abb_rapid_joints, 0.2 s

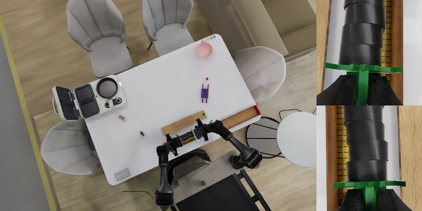R joints 19 94 -74 26 63 -79, 307 -99 137, 4 45 -89, 100 -2 4, 7. L joints -24 100 -75 -31 62 81, 306 57 132, -2 -48 -88, -100 3 1, 7. Camera 401 135 1497, 13 -5 -99, -42 -91 -1
T_ROB_R: MoveAbsJ [19.2,93.7,-73.6,25.8,62.7,-79.5], vmax, fine, tool0;
T_ROB_R: g_MoveTo 6.9;
T_ROB_L: MoveAbsJ [-23.6,99.6,-75.0,-31.5,62.0,81.1], vmax, fine, tool0;
T_ROB_L: g_MoveTo 6.8;

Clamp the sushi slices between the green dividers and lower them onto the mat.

T_ROB_R: MoveAbsJ [20.9,93.5,-72.3,29.1,61.8,-79.1], vmax, fine, tool0;
T_ROB_R: g_MoveTo 0.0;
T_ROB_L: MoveAbsJ [-24.0,98.2,-72.9,-32.8,60.5,81.1], vmax, fine, tool0;
T_ROB_L: g_MoveTo 0.0;
